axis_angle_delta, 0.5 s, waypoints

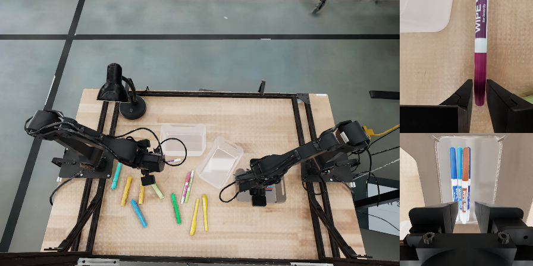R -89 -192 48, 0 0 -100, -100 3 0, 24. L -3 226 47, 21 -17 -96, -96 -20 -18, 11. Camera -321 27 1023, 43 0 -90, 2 -100 1

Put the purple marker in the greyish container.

right position: -0.3 5.0 7.3; rotation: 0.53 0.14 -0.83 27.9; gripper: 3.4
left position: -6.3 -7.2 5.2; rotation: -0.63 0.28 0.73 42.7; gripper: 0.0
